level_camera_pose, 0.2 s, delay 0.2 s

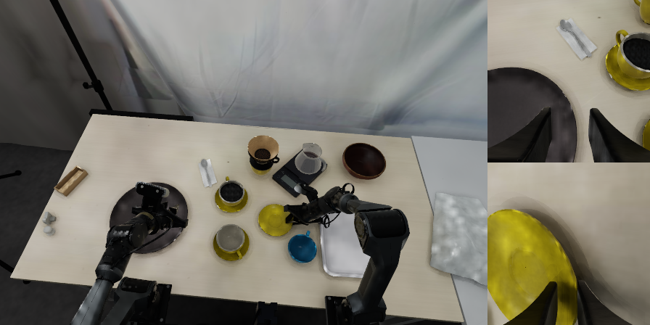R 185 1001 422, -53 85 4, 84 53 -6, 15. L -212 832 392, 21 67 71, 96 0 -28, 29. Camera 1023, 1 83 56, 100 -2 0
R546750356447585504584553494015 L447708348521567571596500472029

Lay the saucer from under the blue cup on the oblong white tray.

R544743356447585504584553494000 L447708348521567571596500472030
